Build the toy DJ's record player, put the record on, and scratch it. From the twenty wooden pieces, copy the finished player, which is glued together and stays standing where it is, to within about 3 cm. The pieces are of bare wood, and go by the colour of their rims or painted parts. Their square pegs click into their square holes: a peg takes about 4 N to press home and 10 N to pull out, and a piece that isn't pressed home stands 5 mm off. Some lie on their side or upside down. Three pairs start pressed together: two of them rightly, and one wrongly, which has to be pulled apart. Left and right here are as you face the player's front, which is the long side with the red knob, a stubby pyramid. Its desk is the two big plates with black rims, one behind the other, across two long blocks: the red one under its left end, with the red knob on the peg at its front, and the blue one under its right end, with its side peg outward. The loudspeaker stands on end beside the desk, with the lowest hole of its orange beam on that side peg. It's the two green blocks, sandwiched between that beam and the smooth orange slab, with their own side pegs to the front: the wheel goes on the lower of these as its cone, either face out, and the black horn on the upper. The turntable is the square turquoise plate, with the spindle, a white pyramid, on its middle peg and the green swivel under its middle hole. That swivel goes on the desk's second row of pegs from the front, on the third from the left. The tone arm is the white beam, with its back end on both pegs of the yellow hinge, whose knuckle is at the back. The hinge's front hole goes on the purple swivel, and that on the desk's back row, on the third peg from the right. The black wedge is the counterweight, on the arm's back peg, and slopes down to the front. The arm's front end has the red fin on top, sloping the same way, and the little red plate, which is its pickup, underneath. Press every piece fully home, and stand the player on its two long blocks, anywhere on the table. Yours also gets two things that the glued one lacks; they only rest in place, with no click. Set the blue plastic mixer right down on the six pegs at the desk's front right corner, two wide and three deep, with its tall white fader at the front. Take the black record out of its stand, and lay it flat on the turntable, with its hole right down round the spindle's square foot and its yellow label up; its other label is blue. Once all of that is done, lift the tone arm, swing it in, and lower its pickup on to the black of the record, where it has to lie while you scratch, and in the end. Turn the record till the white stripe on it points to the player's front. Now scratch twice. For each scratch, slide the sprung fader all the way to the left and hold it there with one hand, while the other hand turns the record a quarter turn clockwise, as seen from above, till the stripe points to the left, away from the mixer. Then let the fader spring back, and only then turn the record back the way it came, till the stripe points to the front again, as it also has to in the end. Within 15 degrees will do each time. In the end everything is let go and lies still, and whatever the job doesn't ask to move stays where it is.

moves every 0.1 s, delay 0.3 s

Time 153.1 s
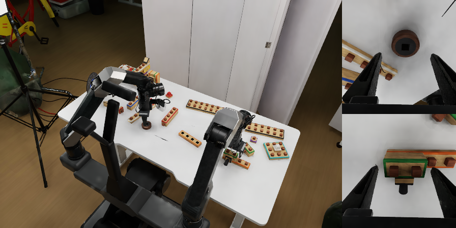C544 R570744446508599512584500446080 L467747498501600501495501400077

R525492515501515500500
R522493512501514499500
R520494509501513499500
R518495507501512500500
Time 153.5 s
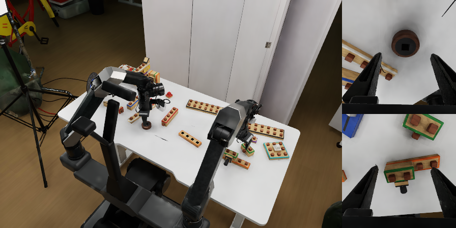C544 R579738452511599511571500429080 L467747498501600501495501400077

R516496505500511500500
R514498504500510500500
R512500504501509500500
R511501502501508500500
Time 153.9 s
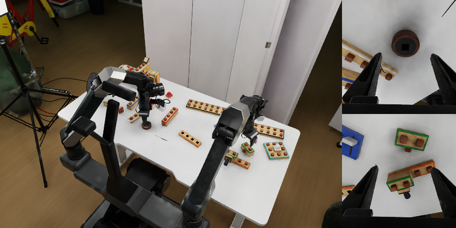C544 R586735455513599510558500419080 L467747498501600501495501400077

R510501501500507500500
R508503501500506500500
R507504501500504500500
R505505500
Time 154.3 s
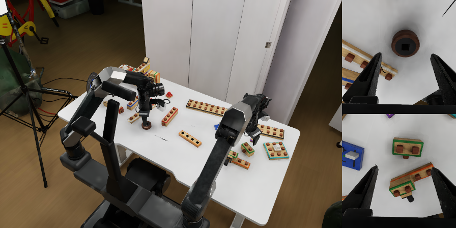C544 R589735456514599509549501413080 L467747498501600501495501400077

R504506500
R502507500
R501508499
R501505498
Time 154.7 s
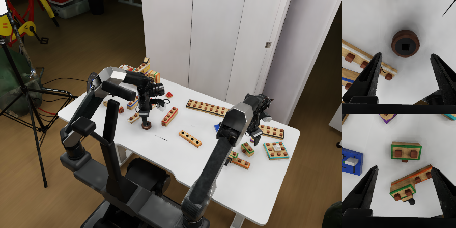C544 R591737457515599509547501412080 L467747498501600501495501400077

R501502498
R501500498
R502500499
hold
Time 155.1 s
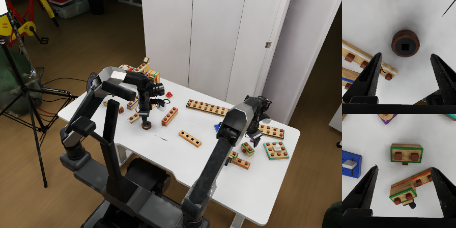C544 R591740456514599508547500412080 L467747498501600501495501400077

hold
hold
hold
hold
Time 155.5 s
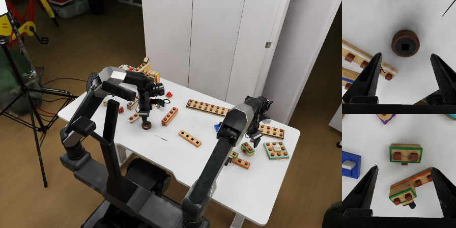C544 R591740456514599508547500412080 L467747498501600501495501400077

R502508500501502499492 L499509500
R504516499501502499492 L499516500
R502517497499501501495 L497516499
R501514498 L498514499499500502500
R500513500 L499512500
R499512499 L499512500
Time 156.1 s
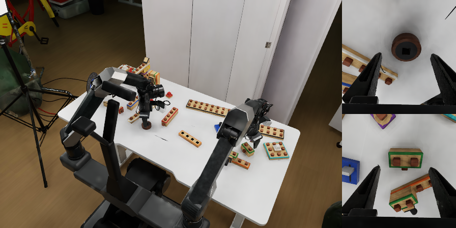C544 R593744456515599508544501410072 L467751498501600501495501400077

R499510499 L499510499
R500510499 L499508499
R500509499 L499507499
R499509499 L499507499
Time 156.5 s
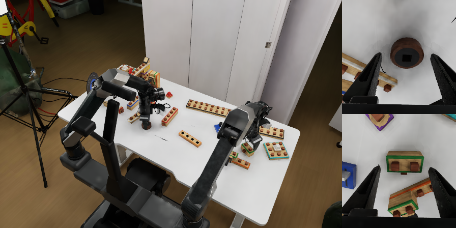C544 R593747456516598509544501410072 L467756498500600500495500400077

R499510499 L499508499
R499508499 L499505499
R499505499 L499503499
R499503499
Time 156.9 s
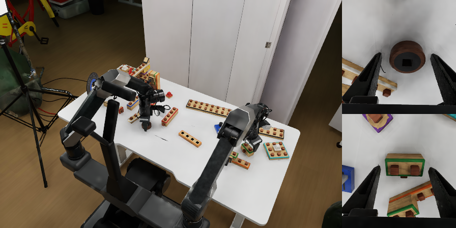C544 R593750456516598509544501410072 L467758498500600500495500400077

R499502499
R499502499
hold
hold
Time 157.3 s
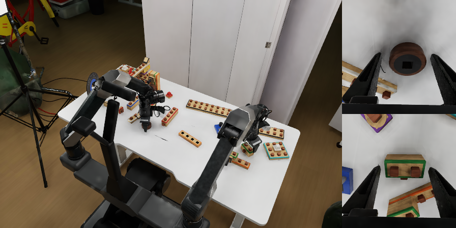C544 R593750456515598509544501410072 L467759498500600500495500400077

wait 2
R500500500500500500460 L500500499500500500460
R500500500500500500460 L500500500500500500460
R500500500500500500460 L500499500500500500460
R500500500500500500460 L500499500500500500460
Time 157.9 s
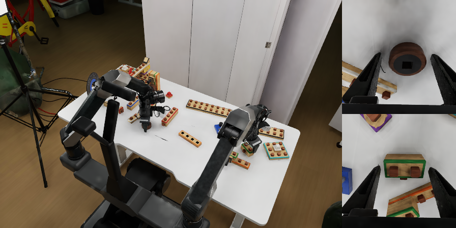C544 R593751456515598508544501410059 L467759498500600500495500400064

R500500500500500500460 L500499500500500500460
R500500500500500500460 L500500500500500500460
hold
hold
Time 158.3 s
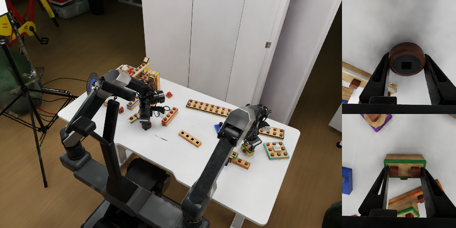C544 R593751456515598508544501410045 L467759498500600500495500400051

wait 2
R500491500 L500491500
R500481501 L501482500
R489477507503502502490 L512477497503501495490
R478479513506503505490 L523476493506501490490
R468483514506503508490 L529478488507502488490
R466483515507504508490 L531481485507502487490
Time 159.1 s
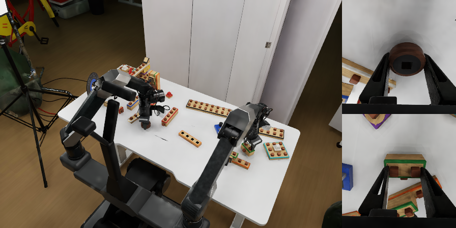C544 R592747456513599508542501409045 L467755498499600500495500400051

R465484514506504509490 L530482484507502487490
R464486512505504509490 L529481483507502487490
R464487510504504510490 L527481481505502487490
R463486509504503510490 L526481480504502487490
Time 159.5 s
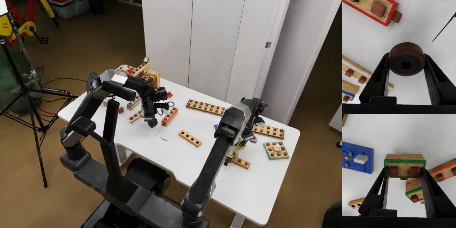C544 R579742461501599515535514407045 L479748493517598509495510401051

R463486507504504510490 L524480480504502487490
R463486506503504510490 L523480478504502487490
R463485504502504511490 L521479477503502488490
R463485504502504511490 L520478476502502488490
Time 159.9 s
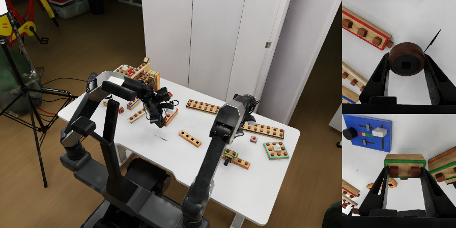C544 R565738465487597520525523406045 L490741486534593515496517402051

R463485502501503511490 L519477477501501487490
R462485501500503511490 L518476476501501487490
R464485500500503511490 L515477476501502488490
R466485499500503510490 L514478477500502489490
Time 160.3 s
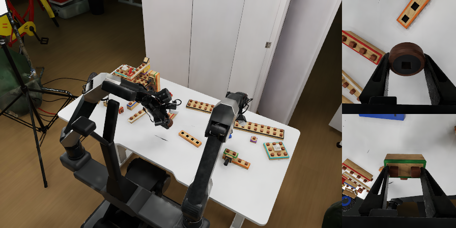C544 R551734466473593524515528405045 L498733478550585517498520402051

R471486498499503509490 L513479478500501489490
R474488498499502508490 L512479478500501489490
R485492499500501504490 L506487485500501494490
R488493498500500503490 L505490490500501495490
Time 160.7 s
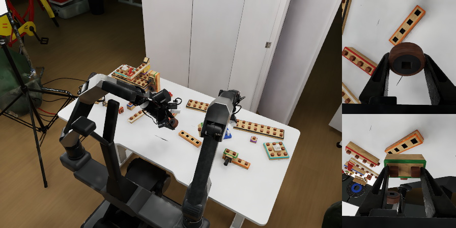C544 R538729466460588524505528404045 L505725469563576516500520402051

R486492498499501505490 L507489490499501494490
R484492498499501505490 L507489490499501494490
R486492498500501504490 L505491491500501495490
R488492498500501503490 L505495495500500497490
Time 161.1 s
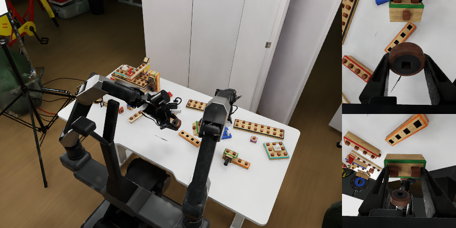C544 R533727466454586524501527404045 L508721464569571515501519402051

R490493498500501503490 L505497498
R491494499 L506500501
R491494499500500502490 L506502502
R491494499500500503490 L505505504
